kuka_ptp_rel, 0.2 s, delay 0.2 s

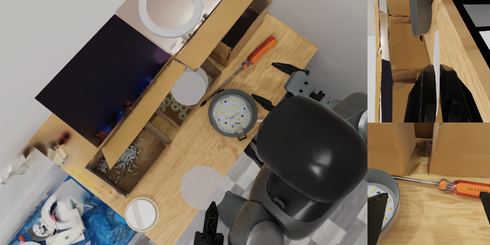R joints 47 -15 12 -45 5 0 6, 161 -142 65, 93 16 -34, 16 -99 -2, 82. L joints 58 60 7 -19 85 -30 53, 58 149 47, 54 -79 -28, -16 23 -96, 4. Camera 133 164 1010, 11 -11 -99, -73 -69 0

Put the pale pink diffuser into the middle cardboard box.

L: PTP_REL {A1 -0.56, A2 0.79, A3 0.11, A4 -0.49, A5 -0.69, A6 -0.53, A7 -0.16}
L: GRIP(0.0)
